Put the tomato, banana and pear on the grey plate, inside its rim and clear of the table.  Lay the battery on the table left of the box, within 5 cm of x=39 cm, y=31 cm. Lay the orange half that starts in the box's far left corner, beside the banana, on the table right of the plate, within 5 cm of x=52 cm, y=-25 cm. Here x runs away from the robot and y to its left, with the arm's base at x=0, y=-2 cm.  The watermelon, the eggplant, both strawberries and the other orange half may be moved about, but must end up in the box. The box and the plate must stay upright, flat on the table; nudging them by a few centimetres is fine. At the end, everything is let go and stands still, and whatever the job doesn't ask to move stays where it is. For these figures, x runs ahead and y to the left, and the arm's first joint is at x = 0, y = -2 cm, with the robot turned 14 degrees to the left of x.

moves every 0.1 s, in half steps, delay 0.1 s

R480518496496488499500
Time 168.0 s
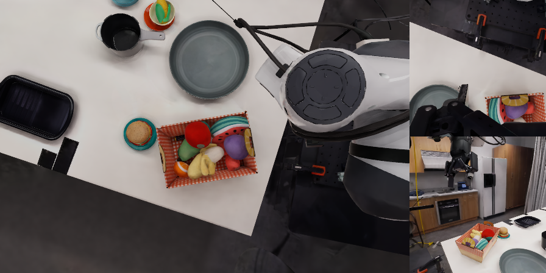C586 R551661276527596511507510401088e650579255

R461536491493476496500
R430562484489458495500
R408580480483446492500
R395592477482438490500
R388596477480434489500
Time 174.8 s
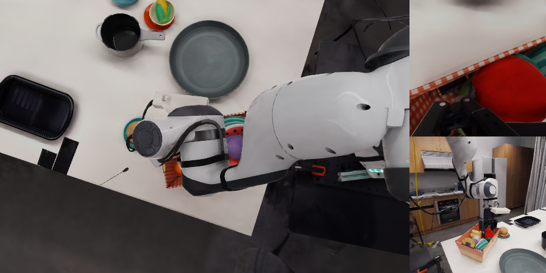C586 R496741267527596510596475484071e567597263

R496502499
R496502499
R494480499
R492458498
R492422500
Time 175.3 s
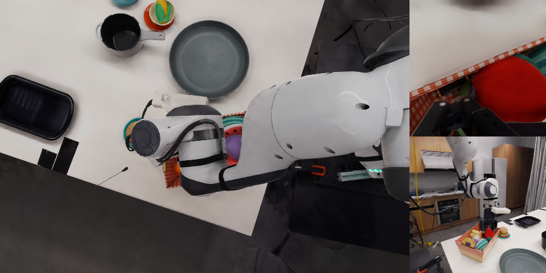C586 R496740268528595510595474484071e567597263

R491390504
R501376543499502504490
R511374578499506504490
R527414619497510503490
R539454646497512503490
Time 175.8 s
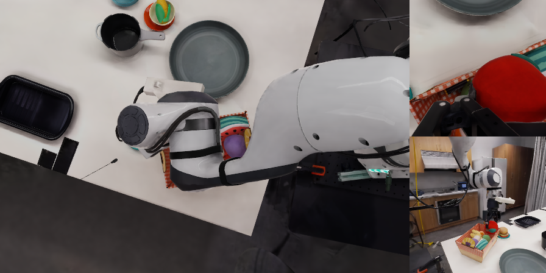C586 R493724275528595510595474482071e573592265

R547488656497512503490
R552508655497512503490
R549512650497512503490
R541512648499512506490
R533518649498512508490
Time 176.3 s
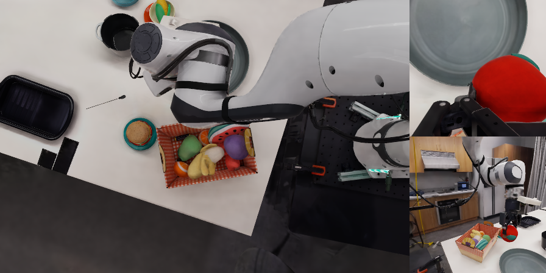C586 R503721310530595506592473472071e577591275

R528524652500512508490
R519550644500512508490
R513572636501512506490
R502598601499510506490
R494612572499508506490
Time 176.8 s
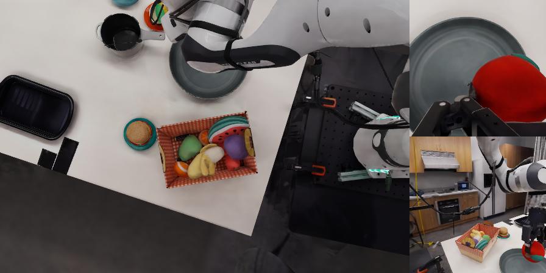C586 R510727335529596504590474465071e575595283

R485608540501504506490
R481596520
R479576510
R480558508
R480542506
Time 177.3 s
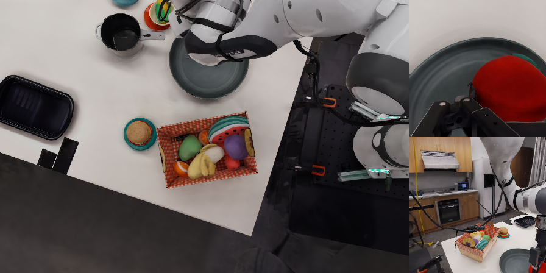C586 R511746342529596502589473463071e568605290

R482534506
R483522504
R483512504
R485504505
R485500503
